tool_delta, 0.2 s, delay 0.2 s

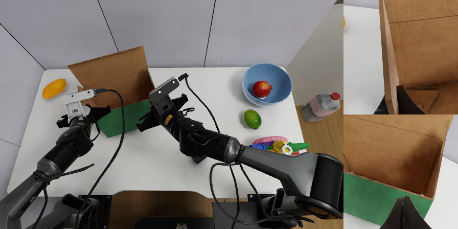R -80 579 297, -49 54 68, 81 0 58, 0. L -314 641 315, -25 63 74, 95 0 32, 3. Camera 862, -3 91 41, 100 4 0

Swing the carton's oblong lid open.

R503492499503501499500 L498518507491506506497
